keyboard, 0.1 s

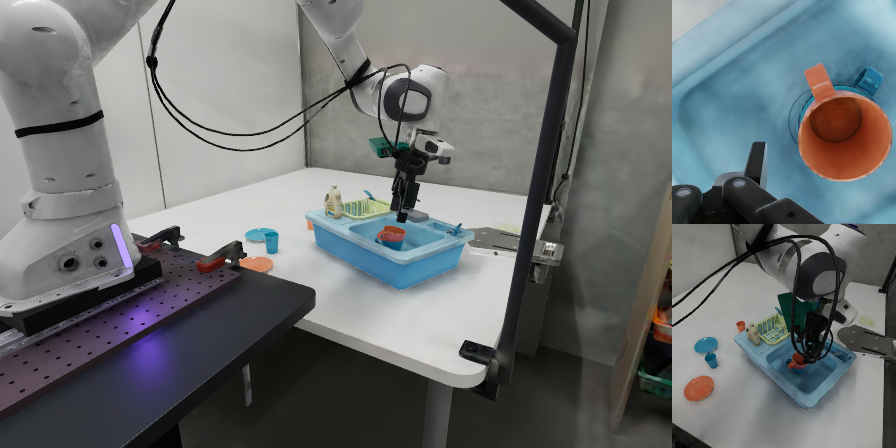R 150 316 938, -20 98 -1, -5 0 100, 85. Camera 454, 0 34 94, 100 0 0

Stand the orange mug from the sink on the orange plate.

-
